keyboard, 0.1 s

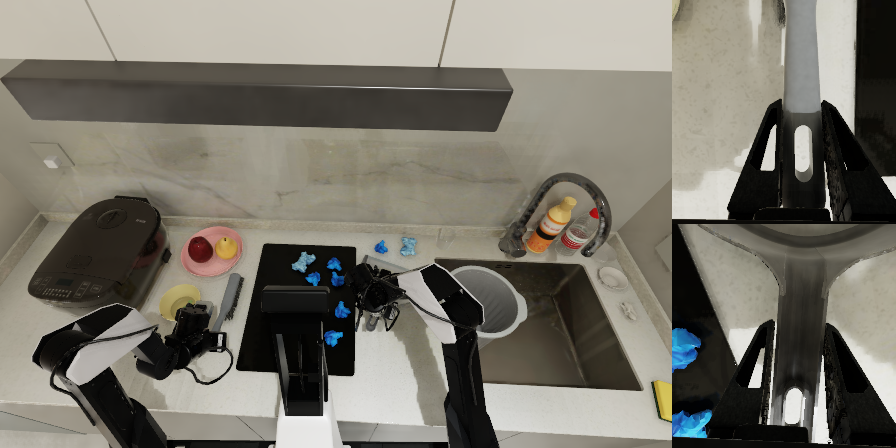R 117 922 436, 15 93 33, 92 -1 -39, 26. L -335 911 356, 4 83 56, 100 1 -7, 21. Camera 989, 0 77 63, 100 0 0

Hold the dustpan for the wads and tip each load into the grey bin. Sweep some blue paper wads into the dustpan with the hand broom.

R> d1 r12 s1 x26 L> a1 r17 s1 x21
